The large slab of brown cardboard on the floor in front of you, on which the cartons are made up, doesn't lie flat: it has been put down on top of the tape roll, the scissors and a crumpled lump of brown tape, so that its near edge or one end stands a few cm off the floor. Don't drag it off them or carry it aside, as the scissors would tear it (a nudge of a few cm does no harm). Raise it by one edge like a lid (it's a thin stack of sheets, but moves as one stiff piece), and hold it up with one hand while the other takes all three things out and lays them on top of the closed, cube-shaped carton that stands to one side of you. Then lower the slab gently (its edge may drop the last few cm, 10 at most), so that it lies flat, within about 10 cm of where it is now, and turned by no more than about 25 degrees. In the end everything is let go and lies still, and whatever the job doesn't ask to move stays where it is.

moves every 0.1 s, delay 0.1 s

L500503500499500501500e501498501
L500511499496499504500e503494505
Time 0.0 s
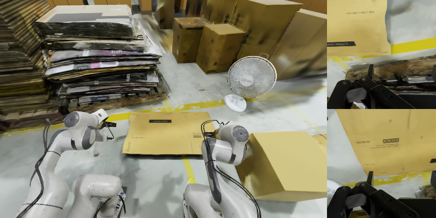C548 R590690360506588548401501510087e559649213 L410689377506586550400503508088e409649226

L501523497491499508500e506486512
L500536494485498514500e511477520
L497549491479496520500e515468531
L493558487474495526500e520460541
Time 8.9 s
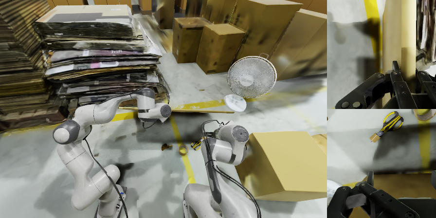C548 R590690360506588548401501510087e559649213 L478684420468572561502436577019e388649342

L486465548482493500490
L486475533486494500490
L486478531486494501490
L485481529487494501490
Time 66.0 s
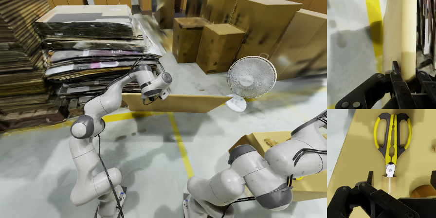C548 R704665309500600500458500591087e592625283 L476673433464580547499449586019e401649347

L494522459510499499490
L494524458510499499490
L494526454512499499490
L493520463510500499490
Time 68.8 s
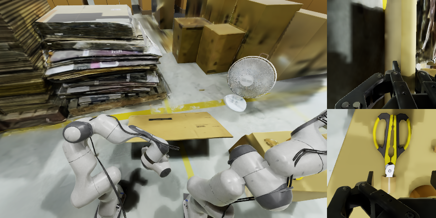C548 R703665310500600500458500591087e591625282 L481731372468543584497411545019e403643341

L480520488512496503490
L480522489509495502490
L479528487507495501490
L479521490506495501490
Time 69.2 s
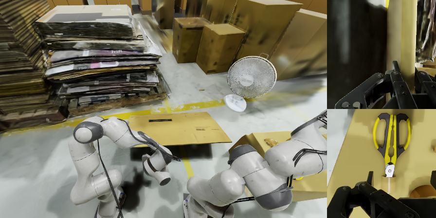C548 R703665310500600500458500591087e591625282 L482741368469539587496408540019e415641340

L479524490505495500490
L479530490503495499490
L479540487502494498490
L479535489501494498490
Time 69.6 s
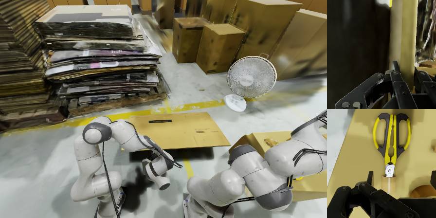C548 R703665310500600500458500591087e591625282 L482748365470536588495407536019e424641339

L478540489499494498527
L478545490498494497526
L478553489497494496526
L478537493499494498518
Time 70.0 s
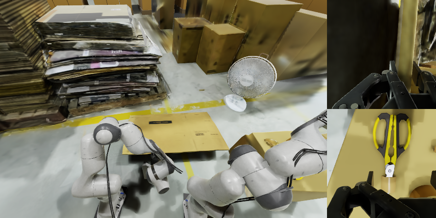C548 R703665310500600500458500591087e591625282 L482761362471539587490408538037e433645341

L479533494500495499509
L480531495501496500500
L481530496502496500500
L481528497503496500500
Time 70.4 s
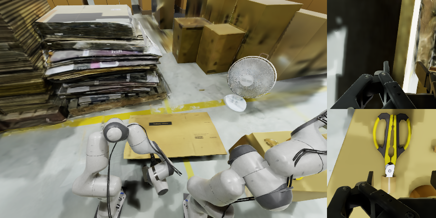C548 R703665310500600500458500591087e591625282 L481773360472543585487410541047e439652347

L481516487503496501500
L481505477504496502500
L481495468505497503500
L480489463505497503500
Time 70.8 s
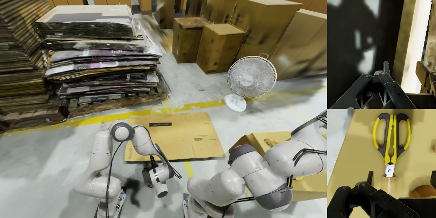C548 R703665310500600500458500591087e591625282 L482781354472546584484411543046e444658349

L479486465505496504500
L479484469505496504500
L478480478503496503500
L477478485500496503500
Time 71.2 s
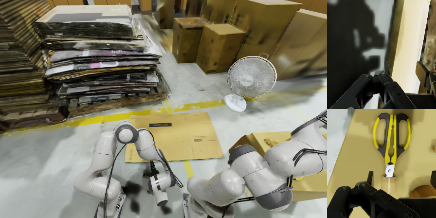C548 R703665310500600500458500591087e591625282 L483779345473544586485410541046e449660348

L475465492495495501500
L472452498490495500500
L469458503492496502500
L467471508496497504500
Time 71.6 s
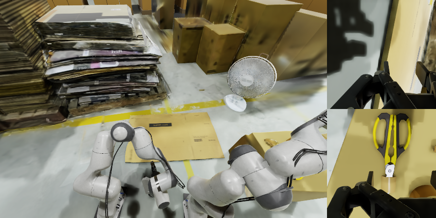C548 R703665310500600500458500591087e591625282 L485769341474553581479415549046e443657348

L465487506500498505500
L468494500501498506500
L471495498501499506500
L473494499502498506500
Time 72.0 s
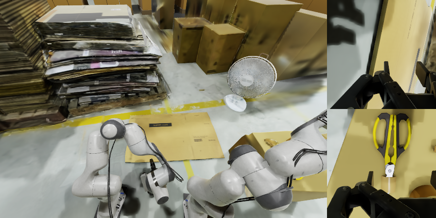C548 R703665310500600500458500591087e591625282 L482768342473554580480416550046e434653349

L477494501502498504500
L484494503502499503500
L491495504
L496497503
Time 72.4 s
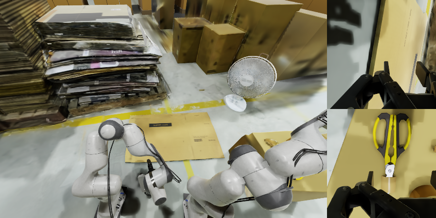C548 R703665310500600500458500591087e591625282 L477766342471552580482415549046e433651347

hold
L502500499
L502501499
L502501499
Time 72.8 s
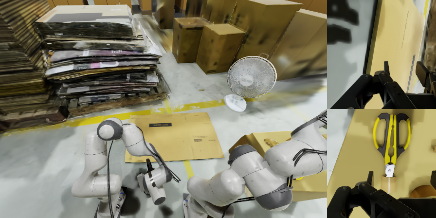C548 R703665310500600500458500591087e591625282 L476766343470552580482414549046e432650347

L502501499
L502501499
L502501499
L502501499
L502501499
L502501499
L502501499
L502501499
L502501499
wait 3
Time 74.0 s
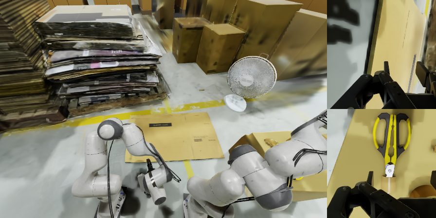C548 R703665310500600500458500591087e591625282 L477766343470552580482415549046e432651347

hold
hold
hold
hold
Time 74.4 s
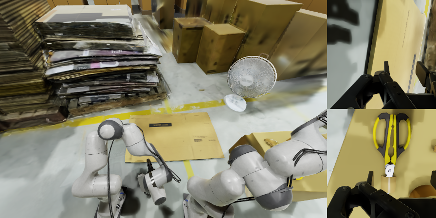C548 R703665310500600500458500591087e591625282 L477766342471552580482415549046e433651348

done
